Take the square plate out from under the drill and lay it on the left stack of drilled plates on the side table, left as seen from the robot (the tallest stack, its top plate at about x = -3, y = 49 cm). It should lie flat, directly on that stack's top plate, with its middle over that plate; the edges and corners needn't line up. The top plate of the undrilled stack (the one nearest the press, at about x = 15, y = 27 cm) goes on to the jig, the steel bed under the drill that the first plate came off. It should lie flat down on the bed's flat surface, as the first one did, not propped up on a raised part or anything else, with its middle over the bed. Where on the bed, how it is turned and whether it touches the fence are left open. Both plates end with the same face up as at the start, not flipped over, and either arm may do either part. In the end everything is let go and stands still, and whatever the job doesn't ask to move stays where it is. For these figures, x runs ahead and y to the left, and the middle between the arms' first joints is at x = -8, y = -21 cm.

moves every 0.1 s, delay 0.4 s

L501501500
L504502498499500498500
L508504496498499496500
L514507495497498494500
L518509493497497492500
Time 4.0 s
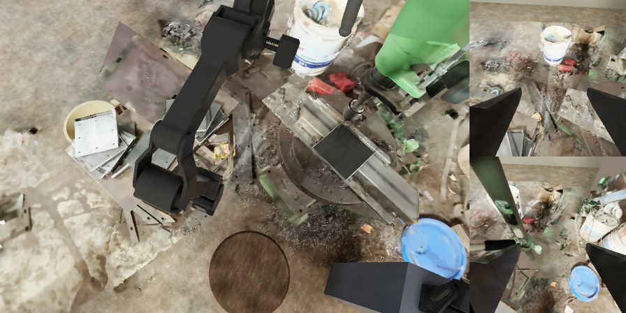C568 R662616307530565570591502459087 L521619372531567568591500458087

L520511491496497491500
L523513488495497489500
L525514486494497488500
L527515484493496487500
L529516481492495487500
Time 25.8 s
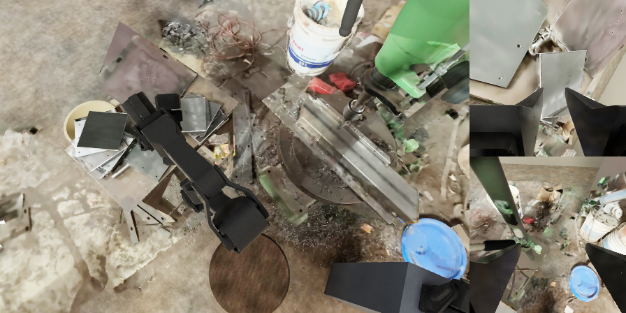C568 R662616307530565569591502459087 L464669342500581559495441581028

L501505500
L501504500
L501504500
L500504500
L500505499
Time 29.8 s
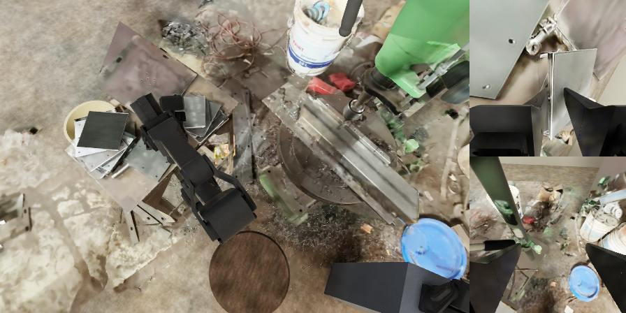C568 R662616307530565569591502459087 L464676346501580560495440580017

L499476506501500501490
L499474507501500501491
L499475507500500501492
L498474508501500500494
L499474508501500500495
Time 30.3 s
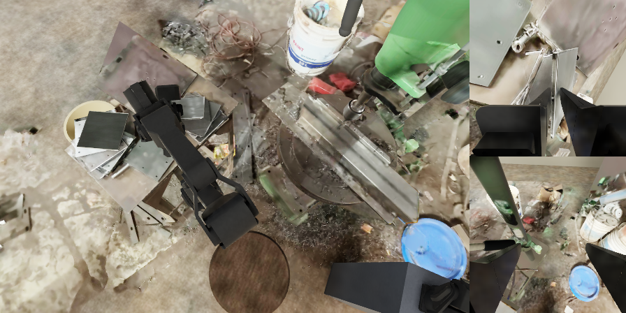C568 R662616307530565569591502459087 L464667347502580559495441580009

L502473506
L504473505
L511469504
L517466502
L521466500
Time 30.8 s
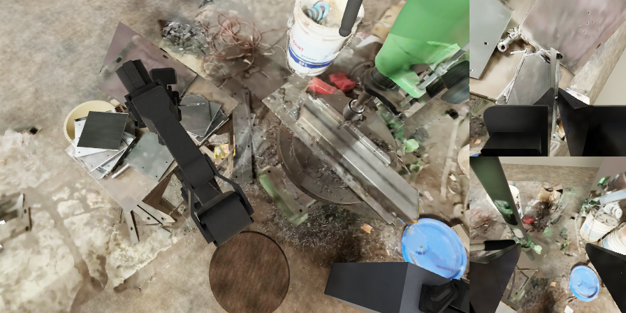C568 R662616307530565569591502459087 L464654351501581558494442581003

L521467499
L513478500
L504490501
L499496501
L499496501
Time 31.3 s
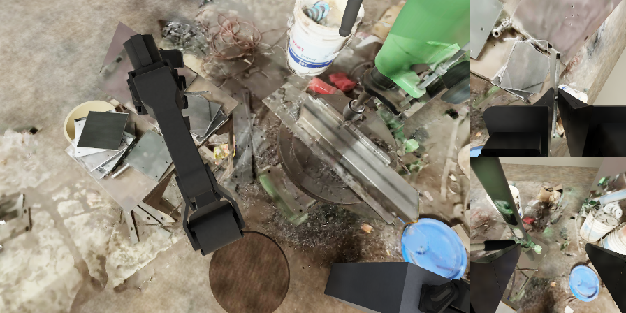C568 R662616307530565569591502459087 L471641351501582558495442582003

L500496502
L500496502
L500497501
L500498501
hold
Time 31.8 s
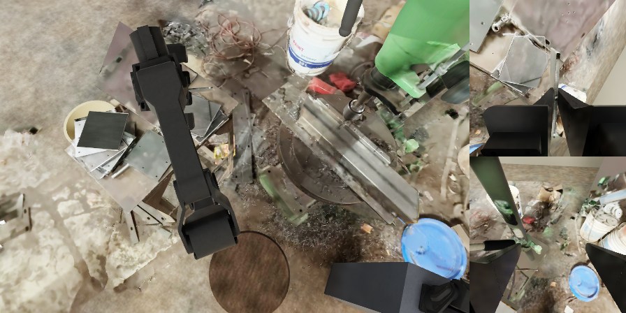C568 R662616307530565569591502459087 L473638351501582558494442582003

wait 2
L501499500
L505500502500502500497
L511500504500504501497
L517501506499506501497
L522502507499507500497
L527502508499508500497
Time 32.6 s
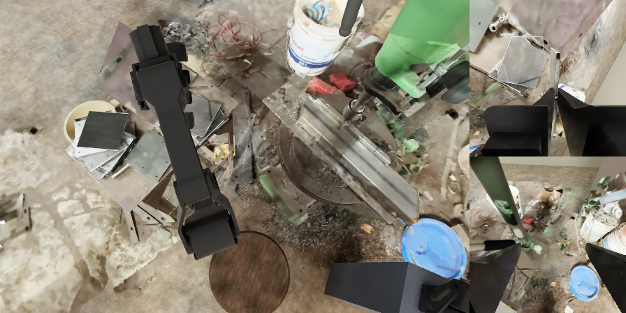C568 R662616307530565569591502459087 L474637352501581559495441581003

L532501508500509501497
L538502506500511501497
L542502504500512501497
L546502502500513500497
L549502498500514500497
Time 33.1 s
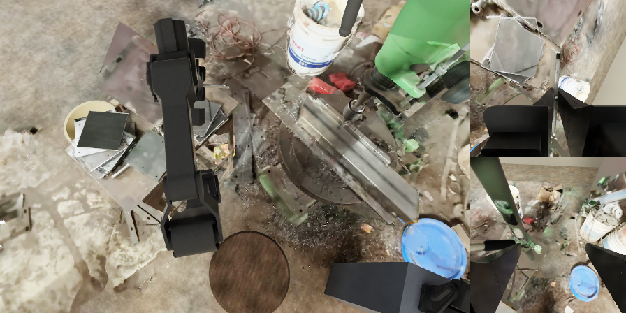C568 R662616307530565569591502459087 L484637355507581558506442581003

L552502494501514500497
L555502490501515501497
L555502484501515501497
L555501479501515500497
L554501474502515499497
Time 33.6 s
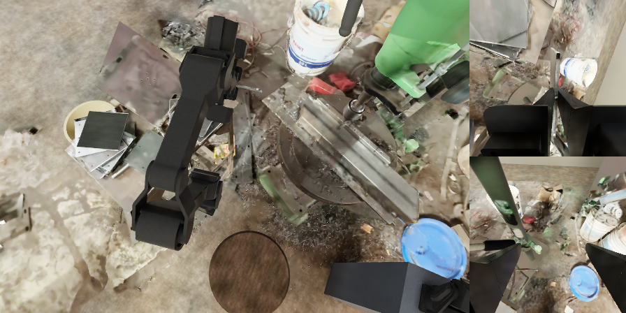C568 R662616307530565569591502459087 L507638355520581555525441577003

L552500470502515499497
L548501466502514499497
L544501463502513499497
L541500460502513498497
L536500459501513498497
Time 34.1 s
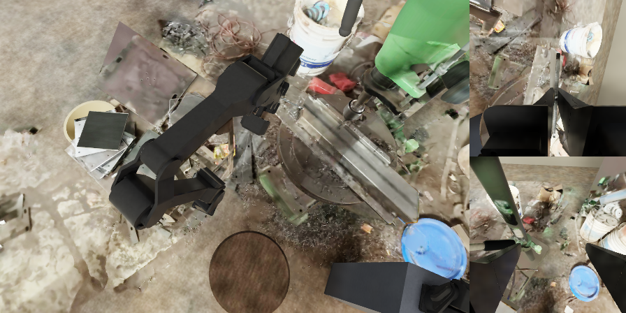C568 R662616307530565569591502459087 L532639346533580550543440567003

L531499460501512498497
L526499462501510498497
L521499465501509498497
L516500470501508498497
L512500475501506498497
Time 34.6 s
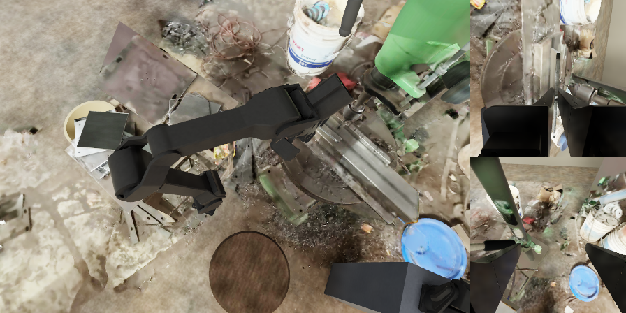C568 R662616307530565569591502459087 L553639327547577543557437553003

L507500483501504499497
L504500490
L502500497
hold
hold
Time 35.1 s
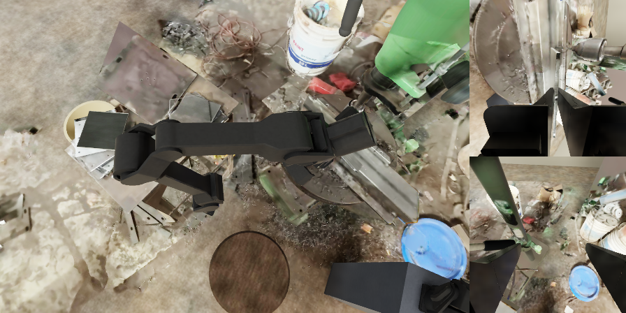C568 R662616307530565569591502459087 L563638309556575536562434542003

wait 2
L505501502500499500506
L511503503500498500500
L509502502
L508502502500498500500
L511504503
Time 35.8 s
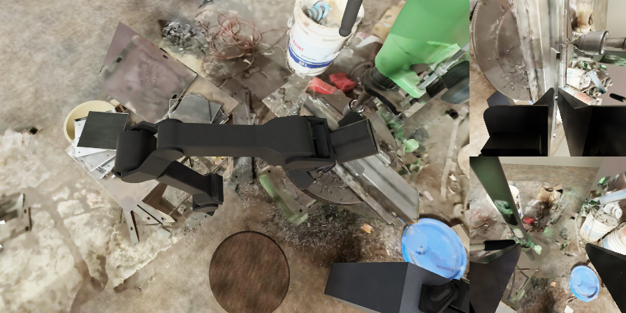C568 R662616307530565569591502459087 L564639307556575535563434541003

L513504504500497500500
L514503505500497499500
L513504504500497500500
L512507504
L508510504
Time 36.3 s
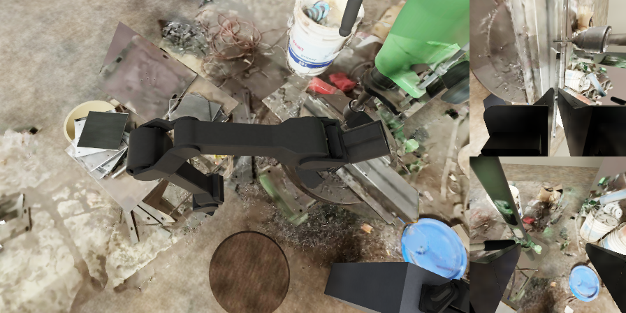C568 R662616307530565569591502459087 L569640309555575537562434543003

L505512503
L501514500
L498514498
L496514497
L494515496
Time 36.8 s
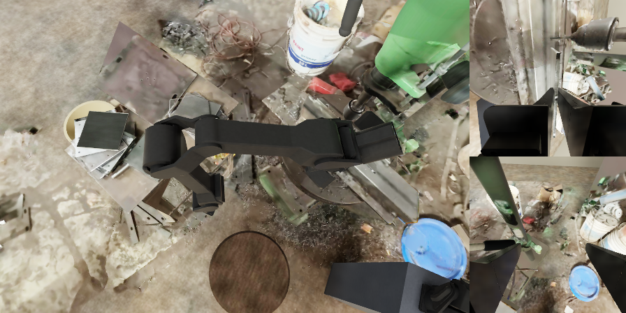C568 R662616307530565569591502459087 L575643310554575539560434545003

L493517495
L494518496
L495517498500499501506
L496517498
L497513498500500501506
